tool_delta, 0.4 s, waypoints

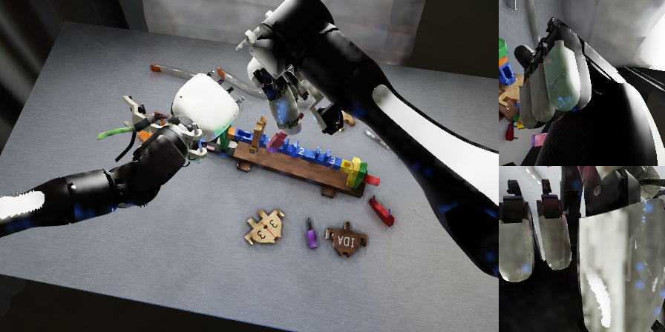R 66 561 315, -11 85 -52, 6 -52 -85, 5, tips 39 88 65, 42 60 72, 24 77 -1, 40 74 -13, 55 71 -26. L -76 639 355, 15 97 17, 56 -22 80, 61, tips 17 -116 85, 20 -32 92, 15 -74 14, 32 -73 3, 49 -72 -7. Camera 750, 0 92 40, 100 0 0

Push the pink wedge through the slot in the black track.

R500500500500500500495t500500500i500500500r500500500 L527509562520475460507t500500500i500500500r500500500
